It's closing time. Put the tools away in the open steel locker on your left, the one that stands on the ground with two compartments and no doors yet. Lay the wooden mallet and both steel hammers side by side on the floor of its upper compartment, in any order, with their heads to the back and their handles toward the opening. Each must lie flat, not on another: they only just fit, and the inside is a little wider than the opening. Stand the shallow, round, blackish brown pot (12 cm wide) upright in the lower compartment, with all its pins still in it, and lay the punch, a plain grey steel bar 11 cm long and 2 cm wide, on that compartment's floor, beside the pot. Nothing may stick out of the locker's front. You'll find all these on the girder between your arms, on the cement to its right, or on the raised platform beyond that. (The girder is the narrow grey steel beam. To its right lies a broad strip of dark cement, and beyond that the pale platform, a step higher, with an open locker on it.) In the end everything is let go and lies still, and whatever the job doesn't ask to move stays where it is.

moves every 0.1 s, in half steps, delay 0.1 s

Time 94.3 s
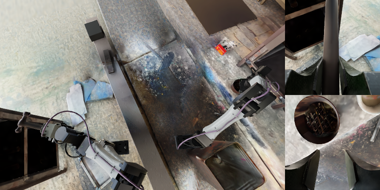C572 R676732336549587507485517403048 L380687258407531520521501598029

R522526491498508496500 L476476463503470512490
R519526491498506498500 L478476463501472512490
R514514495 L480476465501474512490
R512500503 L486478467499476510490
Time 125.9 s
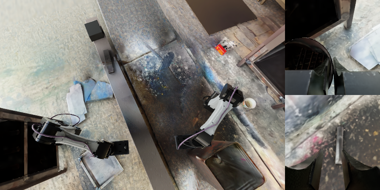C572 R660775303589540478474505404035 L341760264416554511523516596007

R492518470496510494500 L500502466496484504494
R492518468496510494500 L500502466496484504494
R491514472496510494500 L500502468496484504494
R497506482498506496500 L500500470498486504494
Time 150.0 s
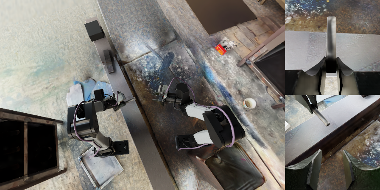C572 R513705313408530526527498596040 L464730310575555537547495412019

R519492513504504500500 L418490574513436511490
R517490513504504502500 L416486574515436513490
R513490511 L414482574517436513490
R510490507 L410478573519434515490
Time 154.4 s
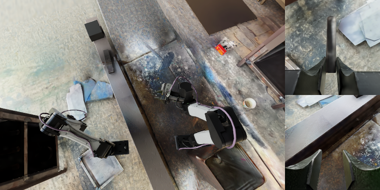C572 R516703316409529529530496595040 L361766270428570504513508599019

L416464459510460537490
L422468458508462534490
L436466469506470532490
L437464473504472532490
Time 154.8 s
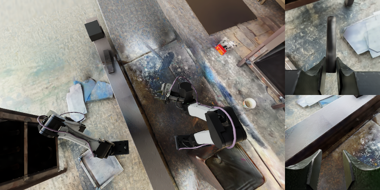C572 R516703316409529529530496595040 L357767266425566498502505600019

L437462477504474532490
L433462474504472532490
L433462470504472530490
L436464469504472530490
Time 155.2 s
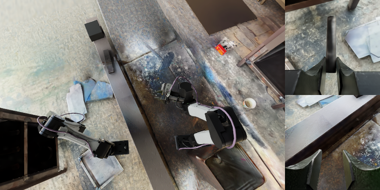C572 R516703316409529529530496595040 L355768265424565495497504600019

L438464469502472530490
L443464473503476528490
L449462479501478528490
L451460481501480528490
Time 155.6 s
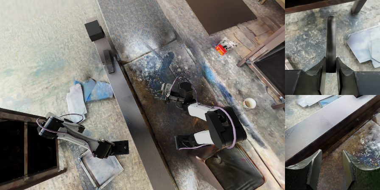C572 R516703316409529529530496595040 L353768263423564493493503600019

L451460483501480526490
L451460483501482526490
L451460483501482526490
L457464484501484524490
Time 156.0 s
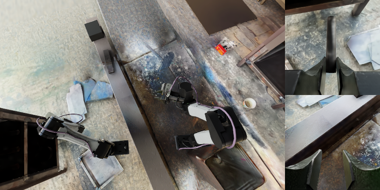C572 R516703316409529529530496595040 L351768263422562491490502600019

L469470486501486520490
L478478491501490514490
L488488495500496508490
L494494498
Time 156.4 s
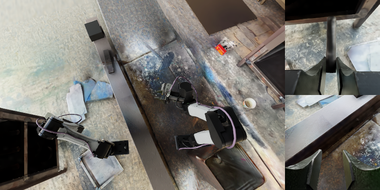C572 R516703316409529529530496595040 L347764261418555486484501599019

hold
hold
L504504500
L504504500
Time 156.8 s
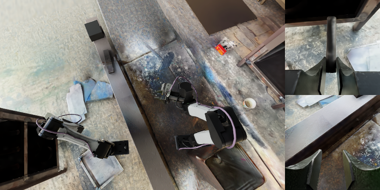C572 R516703316409529529530496595040 L346763261417554486483500599019

L502502502
L502502502
hold
L494504500
L486506497
L470508492
L460512490
L450520489498504494490
L445526489498506492490
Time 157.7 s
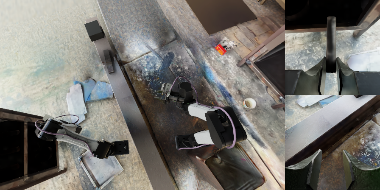C572 R516703316409529529530496595040 L340763259416551484481499598019

L441532487499508488490
L439536485499508488490
L437538485499510486490
L439540487499510486490
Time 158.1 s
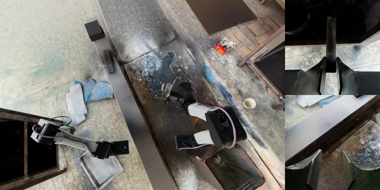C572 R516703316409529529530496595040 L327765255415550483479498598019

L439542489499512486490
L440544491499512486490
L440548491499512486490
L440550491499512486490
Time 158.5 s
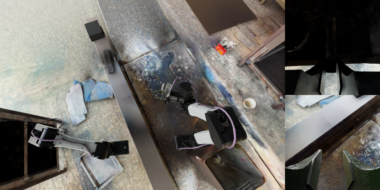C572 R516703316409529530530496595040 L314769251416551483479498598019

L444552491499510488490
L454550494499510488490
L470546498499510488490
L482544505499510488490
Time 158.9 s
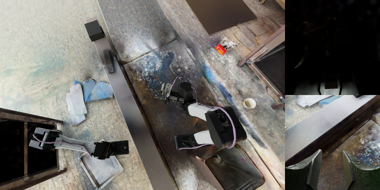C572 R516703316409529530530496595040 L303774248416551483479499598019

L490542507501510490490
L491540510501510490490
L496536508500510492490
L496526508500508492490
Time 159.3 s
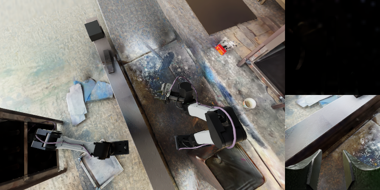C572 R516703316409529530530496595040 L300780247417553483480500598019

L496522508500508494490
L493518510500508496490
L493520510502508496490
L496524508502508496490
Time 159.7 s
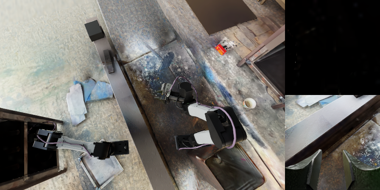C572 R516703316409529530530496595040 L299783247417554483480500598019

L498522508502508494490
L500514508500506494490
L504512508500506494490
L503512510500508494490
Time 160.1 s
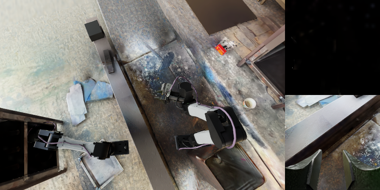C572 R516703316409529530530496595040 L298784247417553484481500598019

L503512510500508494490
L503512510500508494490
L506512508500506494490
L508512506502504494490
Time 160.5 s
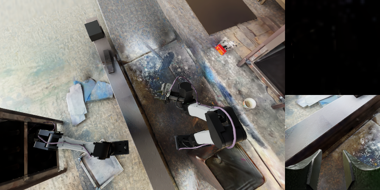C572 R516703316409529530530496595040 L298784247417554484482500598019

L508512504502504496490
L508512504
L508512504
L510512505
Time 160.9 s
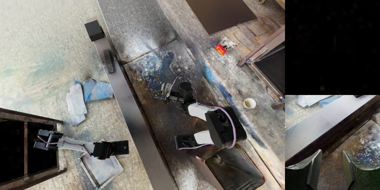C572 R516703316409529530530496595040 L297784247417554486483500599019

L510512503
L510512503500500496523
L508510502500500496523
L510510503500500496520
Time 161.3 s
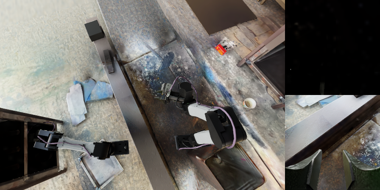C572 R516703316409529530530496595040 L297784247417554486483500599030

L510510501
L510510499
L508510498
L508510498
L508510498
L508510498
L514490499
L522470499
L542452500
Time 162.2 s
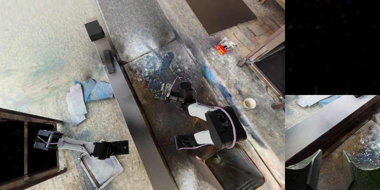C572 R516703316409529530530496595040 L298784247417554486483499599040

L550432503
L554420507498500504500
L549412513497500510500
L555418519497502514500
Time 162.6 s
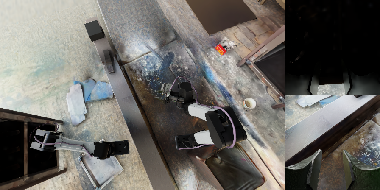C572 R516703316409529530530496595040 L310781246420559485482500598040

L557428523497502512500
L563440525497502510500
L549438523499500514500
L495410520503496528500
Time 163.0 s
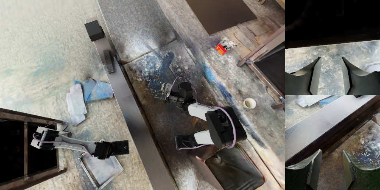C572 R516703316409529530530496595040 L330783248426566487485504599040

L453384520504494540500
L423374518506492544500
L417378514506492542500
L431388514504490538500
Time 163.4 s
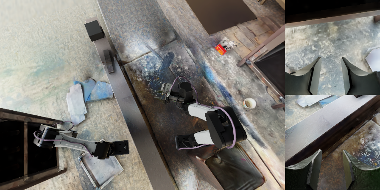C572 R516703316409529530530496595040 L338783249427568488488505599040

L447394515504490536500
L457398516504492534500
L451396517504492532500
L441394517506492532500
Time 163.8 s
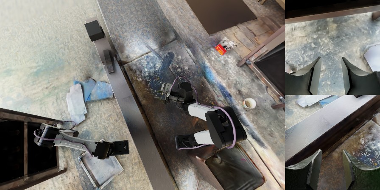C572 R516703316409529530530496595040 L341782250428568488488505599040

L435392519506490532500
L439398519506492530500
L447406517505492526500
L453410514505492524500
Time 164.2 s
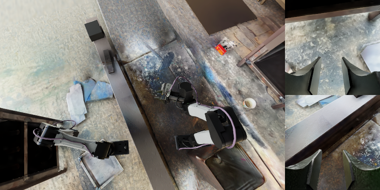C572 R516703316409529530530496595040 L342780252427567489487503599040

L449414511503492524500
L445416509503492524500
L441416509503492526500
L441418509503492526500
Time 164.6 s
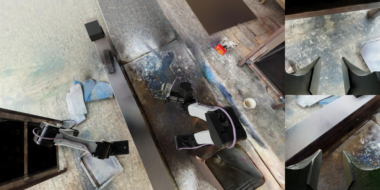C572 R516703316409529530530496595040 L343779252428569489487503599040

L439416509503492528500
L439416509503492528500
L441420509503492526500
L452436507503494522500
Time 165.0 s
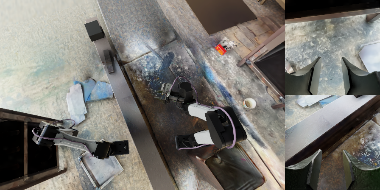C572 R516703316409529530530496595040 L341775253426566487486503599040

L466458504503496516500
L484480501502498508500
L496496502
L498500500
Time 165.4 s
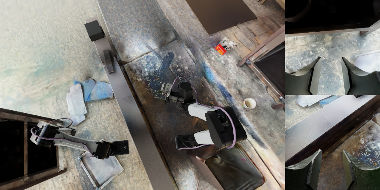C572 R516703316409529530530496595040 L336769253421560486483501599040

L500500502
hold
hold
hold
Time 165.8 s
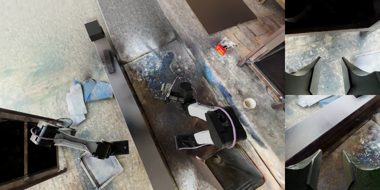C572 R516703316409529530530496595040 L335769253421560486483501599040

hold
hold
hold
hold
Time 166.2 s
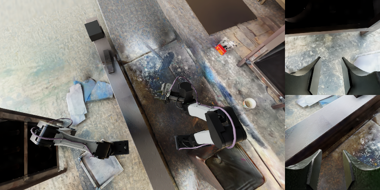C572 R516703316409529530530496595040 L336769253421560486483501599040

hold
hold
hold
hold
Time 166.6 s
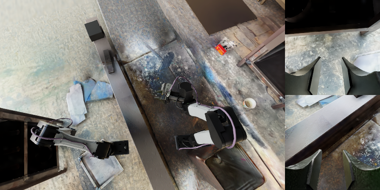C572 R516703316409529530530496595040 L336769253421560486483501599040

done
